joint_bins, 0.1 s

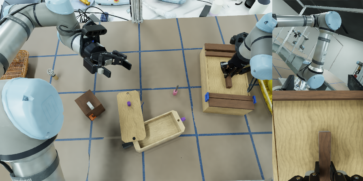R joints 73 -74 108 -125 -90 -10, 557 -404 102, -1 0 -100, -13 -99 0, 19. L joints -89 -132 -64 -176 45 158, 461 57 340, -68 -72 16, -57 65 50, 88. Camera 174 -3 817, 41 3 -91, -3 -100 -4

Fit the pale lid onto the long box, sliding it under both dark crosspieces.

128 128 128 128 128 128 94 128 128 128 128 128 128 255
